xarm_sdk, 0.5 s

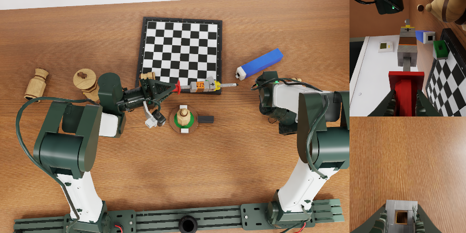R 265 -377 23, -11 -75 -65, -99 15 0, 24. L 367 30 114, 29 -95 -12, 2 13 -99, 20. Camera 8 26 895, 33 0 -94, -5 -100 -1
right.set_servo_cartesian([264.9, -376.7, 23.3, 179.8, -49.7, -98.4])
right.set_gripper_position(217)
left.set_servo_cartesian([367.1, 30.1, 114.2, -96.9, 3.0, -163.7])
left.set_gripper_position(180)

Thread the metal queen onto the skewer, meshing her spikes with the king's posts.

right.set_servo_cartesian([284.8, -367.9, 80.8, 185.8, -41.8, -102.2])
right.set_gripper_position(0)
left.set_servo_cartesian([379.0, 7.2, 130.9, -91.1, 4.2, -172.9])
left.set_gripper_position(0)
